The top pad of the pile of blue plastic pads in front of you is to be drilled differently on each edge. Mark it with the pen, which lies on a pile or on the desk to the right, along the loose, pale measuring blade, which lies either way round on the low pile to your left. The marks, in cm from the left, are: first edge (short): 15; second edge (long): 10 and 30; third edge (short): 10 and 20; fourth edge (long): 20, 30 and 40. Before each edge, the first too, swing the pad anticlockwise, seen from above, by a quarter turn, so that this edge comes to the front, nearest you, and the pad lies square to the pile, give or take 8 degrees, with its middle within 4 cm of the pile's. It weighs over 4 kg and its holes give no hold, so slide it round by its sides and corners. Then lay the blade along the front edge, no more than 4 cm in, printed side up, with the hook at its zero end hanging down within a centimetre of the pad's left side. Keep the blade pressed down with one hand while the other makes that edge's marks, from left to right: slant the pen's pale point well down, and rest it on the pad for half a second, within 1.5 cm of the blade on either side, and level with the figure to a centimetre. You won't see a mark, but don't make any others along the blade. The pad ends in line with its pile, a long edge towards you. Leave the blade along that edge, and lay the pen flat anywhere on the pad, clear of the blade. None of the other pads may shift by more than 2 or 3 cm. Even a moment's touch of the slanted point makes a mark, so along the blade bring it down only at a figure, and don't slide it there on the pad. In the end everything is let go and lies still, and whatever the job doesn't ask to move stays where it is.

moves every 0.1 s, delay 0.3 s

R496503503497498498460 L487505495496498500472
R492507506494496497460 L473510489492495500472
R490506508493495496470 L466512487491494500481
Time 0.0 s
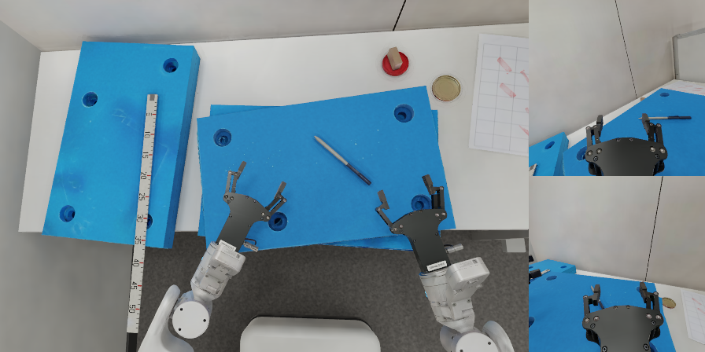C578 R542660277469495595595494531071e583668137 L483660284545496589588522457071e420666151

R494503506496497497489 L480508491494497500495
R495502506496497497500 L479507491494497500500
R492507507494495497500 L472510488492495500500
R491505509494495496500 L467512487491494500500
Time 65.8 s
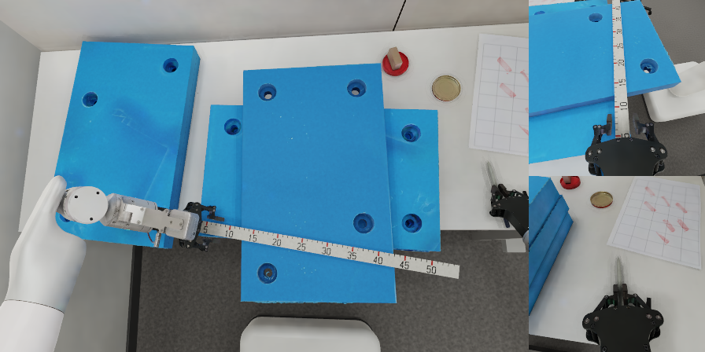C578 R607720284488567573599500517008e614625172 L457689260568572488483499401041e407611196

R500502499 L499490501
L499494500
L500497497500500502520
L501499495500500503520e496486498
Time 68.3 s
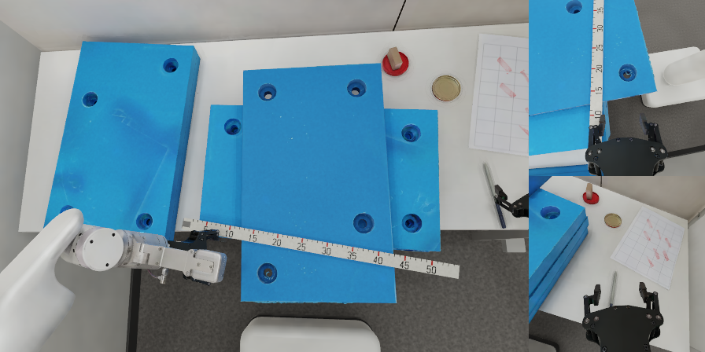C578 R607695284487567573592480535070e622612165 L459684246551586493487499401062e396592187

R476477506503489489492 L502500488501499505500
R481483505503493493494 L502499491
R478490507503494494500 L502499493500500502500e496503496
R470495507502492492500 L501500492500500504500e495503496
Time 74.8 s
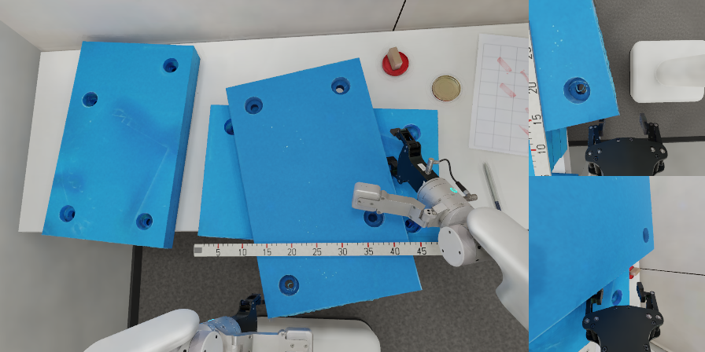C578 R545688302473563573501424565061e600609192 L479696215528596500502499400062e396598188

R483502501502489495500 L531496492500499496500
R483502501501490496500 L532495494501499496500
R484502501501491497500 L532495495501498496500
R484502501501491498500 L532495496501497496500
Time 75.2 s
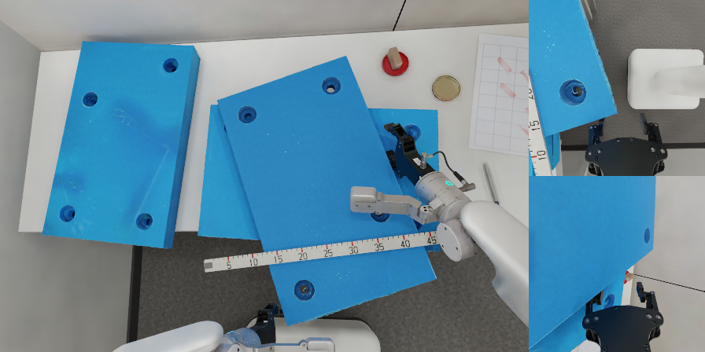C578 R544688305470562573484422560061e597608195 L490696211530595500505498400062e400602191

R485502501500491499500 L532495497501497497500
R485503501499492500500 L532495498501496497500e519506513
R486503501499493501500 L532495500501496497500e520503513
R486503501499493501500 L531496502502496497500
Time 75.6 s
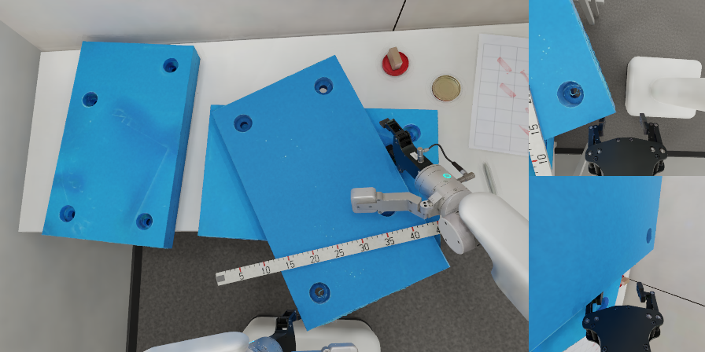C578 R543688308467562572475421557061e595608196 L498696208531595501510498401062e404607195

R487504500499493501500 L531495503502495497500
R486505500499493501500 L532495503501495497500e522502511
R486506500498493502500 L533495503501495497500e524497512
R486506499498493502500 L531494506502495497500
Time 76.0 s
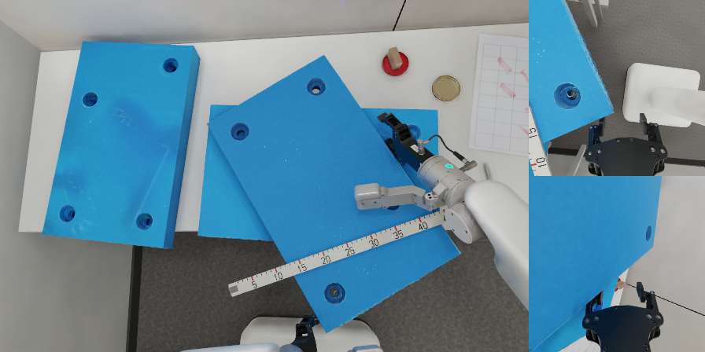C578 R542687311462562569470421554061e592609198 L508696207531595503518497402062e413610199

R486506499498493501500 L531495507502494497500
R485506499498493501500 L532494508502494496500
R485507499498493501500 L532494508502494496500e525496509
R484507499498492501500 L531494509502493497500e526494508
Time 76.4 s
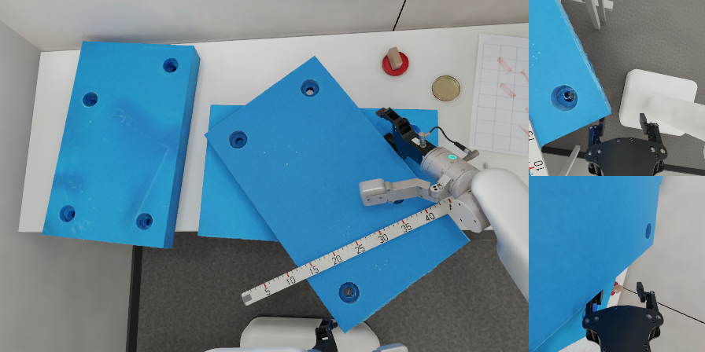C578 R542687313458561567467421552061e588610199 L517696206531595504524496403062e421611203

R484507498498492501500 L530494511503494498500
R493505501499496500500 L516493502502497498500
R502503503500499500500 L503491493501500499500
R504491504499506502500 L494476498504504501500
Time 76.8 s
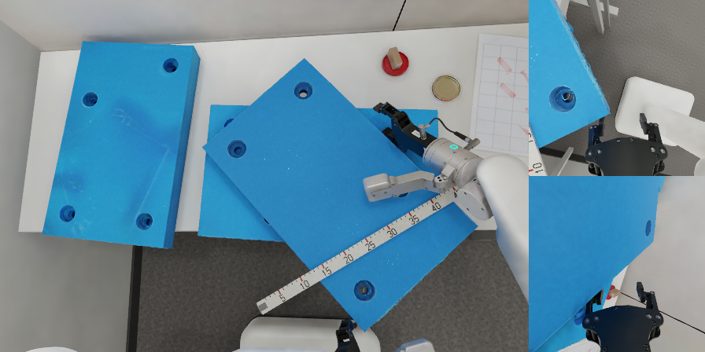C578 R541687316454561564464421550061e583613201 L527696206532595507532496405062e429611206

R506479505498512505500 L490462505509507502500
R507474501499511506500 L486471520510506501500
R509480497499510505500 L482489527508505501500e484478496
R508484494498510505500 L479497531506504501500e484479496
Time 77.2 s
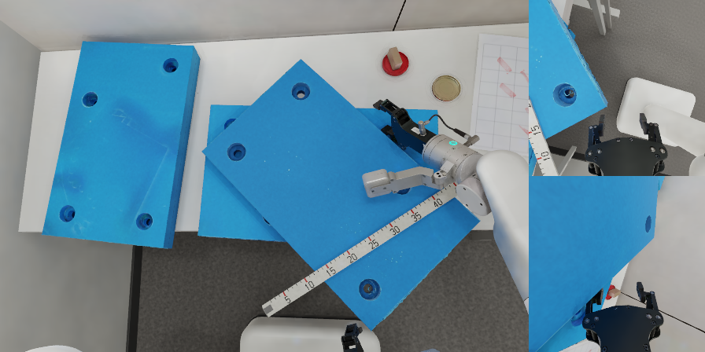C578 R541686317455562565467421552061e582613201 L527689205531594510530501405062e430608206

R505489496499506503500 L486498521505503501500
R508495491499506503500 L486499521505502501500
R512499486498509504500 L483499525506504502500
R515498483498510505500 L478498531506504502500e489480494
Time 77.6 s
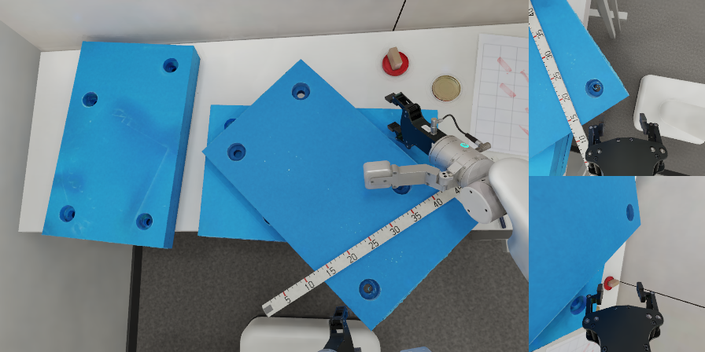C578 R544677316461560570481420557061e592607198 L520684217531593519522513403062e424599205

R510498488499507504500 L485498521504502501500e494480496
R510499487499507504500 L484498523505502501500
R512500484498509504500 L482498527506504501500
R515500482498510505500 L478498532507504502500
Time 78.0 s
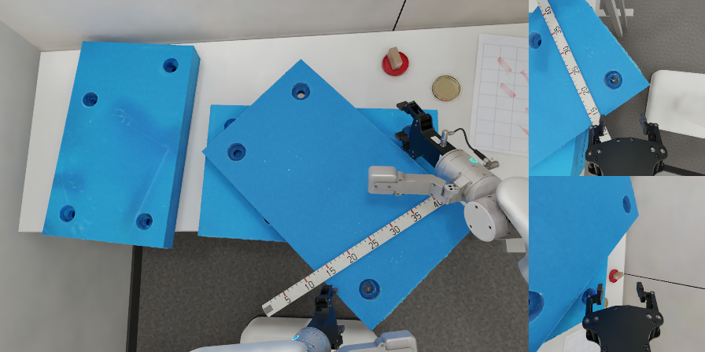C578 R549677311467559573493421561061e599605193 L513683226530592524516520403062e420594203

R510499488499507504500e514504488 L486498521504503501500
R510500487499507503500 L486499521504502501500
R513503483498509504500 L483498527506504501500
R515503480497510505500 L479498531507504502500
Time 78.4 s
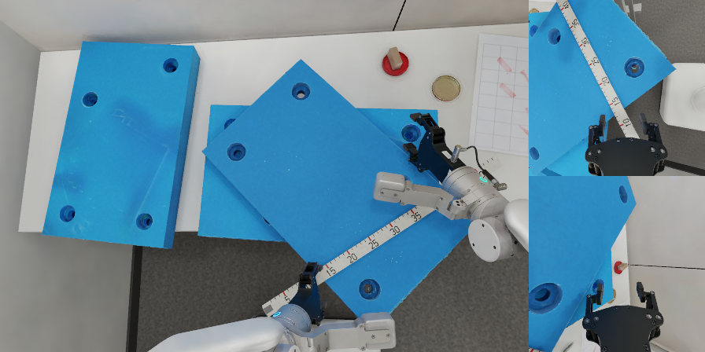C578 R553677305472559576504422562061e605605189 L507683235530591529510527404062e417589201

R511503487498507504500 L485498521505502501500
R510502487499506503500 L485499521504503501500
R512502483498509504500 L482498527505504501500
R514503480498510505500 L478497532507504501500
